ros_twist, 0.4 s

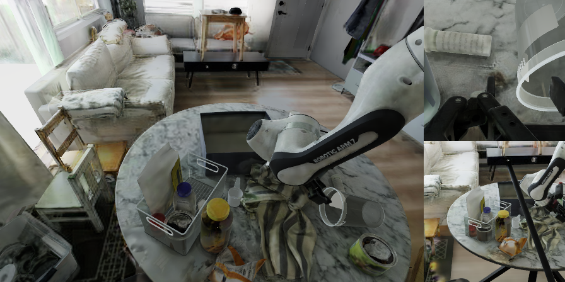R 431 -141 52, -59 -52 -62, -66 75 0, 59. Camera 370 431 585, 58 -53 -62, -65 -76 5

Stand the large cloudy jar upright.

twist: {linear: {x: 0.000, y: -0.001, z: -0.001}, angular: {x: 0.00, y: 0.00, z: 0.00}}
gripper: {position: 0.058}
